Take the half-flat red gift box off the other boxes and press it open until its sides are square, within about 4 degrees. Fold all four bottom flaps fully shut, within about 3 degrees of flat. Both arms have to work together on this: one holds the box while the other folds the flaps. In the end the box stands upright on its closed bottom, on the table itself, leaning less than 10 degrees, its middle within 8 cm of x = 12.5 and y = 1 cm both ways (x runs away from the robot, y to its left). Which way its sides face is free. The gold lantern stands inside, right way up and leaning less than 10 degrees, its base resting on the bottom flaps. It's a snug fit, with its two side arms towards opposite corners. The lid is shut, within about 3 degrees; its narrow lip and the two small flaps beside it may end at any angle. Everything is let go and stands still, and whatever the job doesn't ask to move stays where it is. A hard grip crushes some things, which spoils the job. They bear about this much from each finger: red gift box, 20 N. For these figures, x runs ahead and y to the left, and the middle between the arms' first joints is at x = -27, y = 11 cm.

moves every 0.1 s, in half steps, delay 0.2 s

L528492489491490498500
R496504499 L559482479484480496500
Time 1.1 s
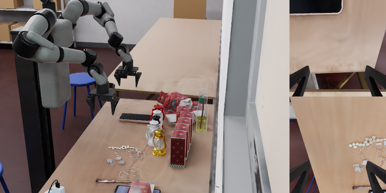C522 R455680642498600499597502474089e391592603 L478682735499600504402498521089e439593797

R496504499 L550488487488486495500
R496502499 L543494489489484499500
R496502499 L551490483484480500500e514502490
R496502499 L552486487486484495500e512496491
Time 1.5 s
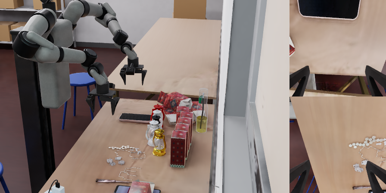C522 R455680642498600499597502474089e391592603 L485680731499600495401500512089e441594797

L554484484486484493500
L564484474482480494500
L552490485486484495500
L544496485487484499500
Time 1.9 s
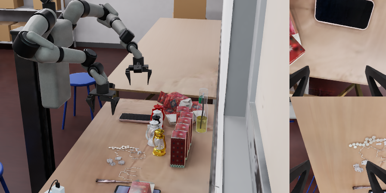C522 R455680642498600499597502474089e391592603 L497677728505599484400505498089e443596795

L556494478483480498500
L556492484486484495500
L550496485485484498500
L559498479481478497500
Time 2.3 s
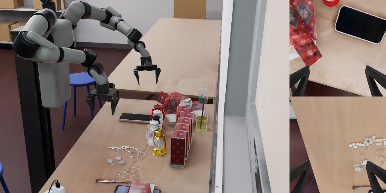C522 R455680642498600499597502474089e391592603 L507675724509597476401506487089e447601793

L555496482484482496500
L550498479485484498500
L562500474481478497500
L557500482484480496500
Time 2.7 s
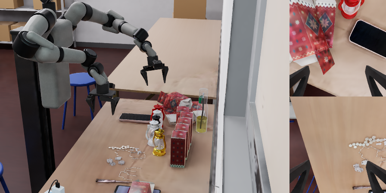C522 R455680642498600499597502474089e391592603 L516675720513594467403505475089e450607791

L552502479483482498500
L556500478483480496500
L559500481483480496500
L532500486489490499500
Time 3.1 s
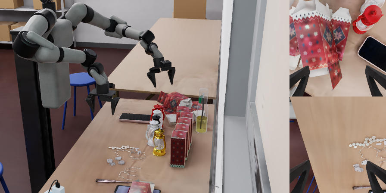C522 R455680642498600499597502474089e391592603 L528675717522589460408504460089e453613787

L526500489491492498500
L531498490491490498500
L533498492491490498500
L527498491491492498500
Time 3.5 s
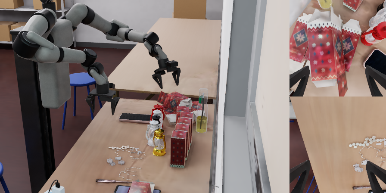C522 R455680642498600499597502474089e391592603 L534676714525586456411502454089e455617784

L523496494493492498500
L520498497493492498500
L516498498496494499500
L516500498496496499500
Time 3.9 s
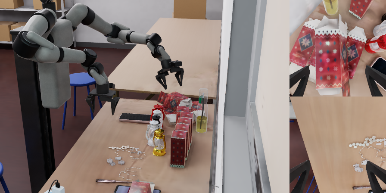C522 R455680642498600499597502474089e391592603 L537675712528584453413501450089e456620782

L516496498496496499500
L518494498495494497500
L515496500495494497500
L509498502
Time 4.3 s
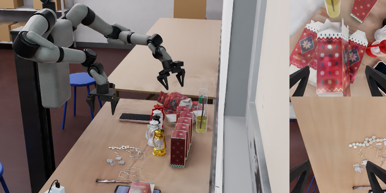C522 R455680642498600499597502474089e391592603 L539676711529583452414500448089e456621781

L507498502
L507496504
L507496504
L507494504
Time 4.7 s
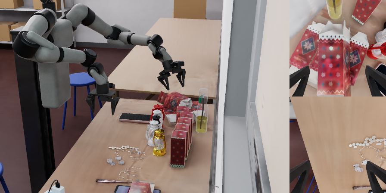C522 R454680642498600499597502474089e391592603 L540676711530582451415500448089e456622780

L505498505
L505498503
hold
hold
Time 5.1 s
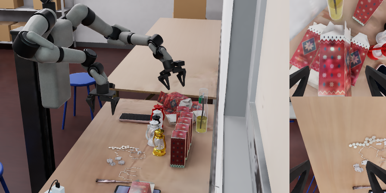C522 R454680642498600499597502474089e391592603 L540676712530582451415500447089e456622780

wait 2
L505528495506502492500
L510554489510502483500
L502560485509502487500
L493562489505502497500
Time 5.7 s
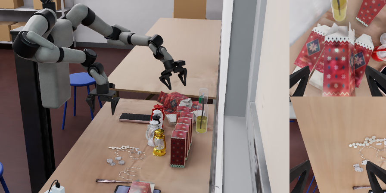C522 R454680642498600499597502474089e391592603 L544678711537581454416509447089e456623780

L503546497505500495500
L503536497
L499520494
L497524497
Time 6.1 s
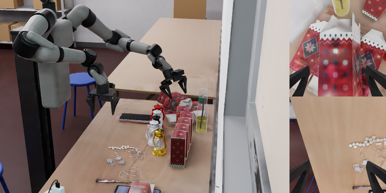C522 R454680642498600499597502474089e391592603 L544688710539581456416513447089e456628777

L500522498
L498526499
L495522497
L495518497
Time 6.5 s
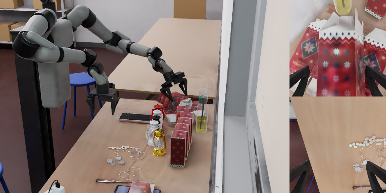C522 R454680642498600499597502474089e391592603 L544691710540581456416513447089e456629776

L495516497
L495516495
L493514496500502502495
L493508496500504502495
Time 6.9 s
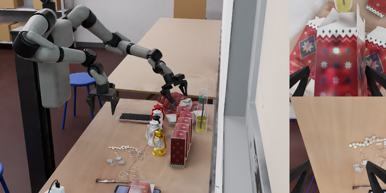C522 R454680642498600499597502474089e391592603 L545693711540581457416513447089e456630776

L493504496500502502493
L493504496500502502493
L491502496500502502493
L493500496500502502493
